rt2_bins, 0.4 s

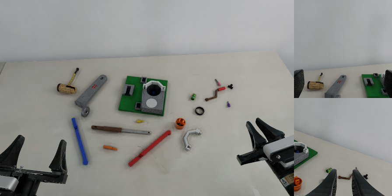R 212 -266 254, 97 17 -16, 21 -95 25, 21. L 184 271 267, 99 -16 5, -16 -99 -3, 100. Camera -2 27 714, 56 -3 -83, -5 -100 0

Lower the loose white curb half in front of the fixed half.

0 140 139 118 80 156 144 203 128 128 128 128 128 128 0
